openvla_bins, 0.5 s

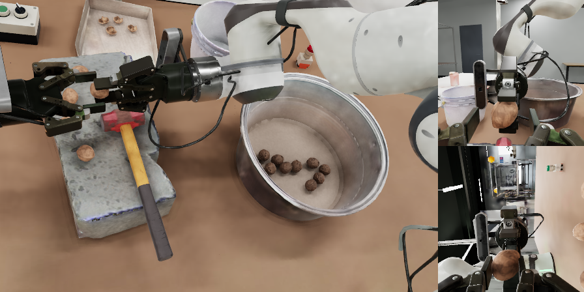R -212 -98 726, -90 17 -39, -26 51 82, 36. L -220 -98 730, 90 -18 39, 35 85 -40, 66. Camera 847, 25 -50 -83

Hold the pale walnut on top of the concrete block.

128 128 128 128 128 128 0 128 127 128 128 129 127 191
